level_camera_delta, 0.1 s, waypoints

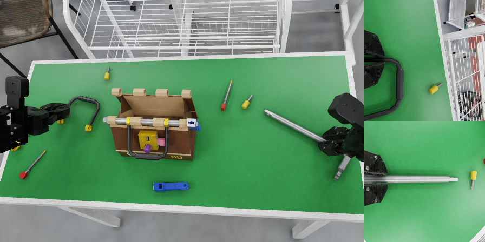R 224 846 307, -37 87 33, 58 -6 81, 14. L -491 846 460, 22 75 62, 95 0 -32, 8. Camera 915, -15 90 41, 99 16 0

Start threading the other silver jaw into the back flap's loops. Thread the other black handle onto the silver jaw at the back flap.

R492438506512492496486 L516424492501502500492
